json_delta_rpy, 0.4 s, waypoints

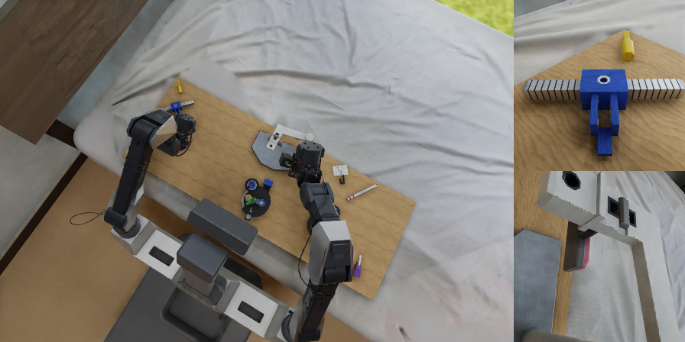R 466 -58 282, 58 36 -73, 77 7 64, 34. L 407 430 51, 50 51 -70, 72 -70 1, 42. Camera 148 -81 1229, 20 11 -97, 49 -87 0

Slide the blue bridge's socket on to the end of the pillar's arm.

{"right": {"position": {"x": 0.0, "y": -0.1, "z": 0.2}, "grip": 0.34}, "left": {"position": {"x": 16.5, "y": 19.3, "z": 2.1}, "rotation": {"roll": -0.1, "pitch": 0.4, "yaw": 0.1}, "grip": 0.44}}
